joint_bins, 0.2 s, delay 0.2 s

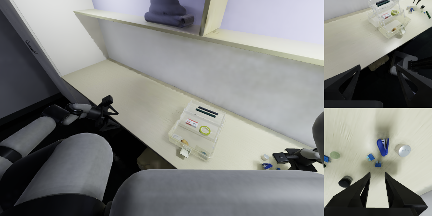R joints -20 81 -53 -70 -12 -18 -37, 291 -554 48, 0 -1 -100, 100 -6 0, 36. L joints 16 75 16 -114 32 10 -67, 462 292 200, 22 -71 -67, -94 -33 4, 90. Torso joints 668. Base. Camera 62 58 682, 71 1 -71, 1 -100 0

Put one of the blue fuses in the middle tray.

133 118 135 138 121 125 129 106 128 128 128 128 128 128 128 254 128 128 128 128
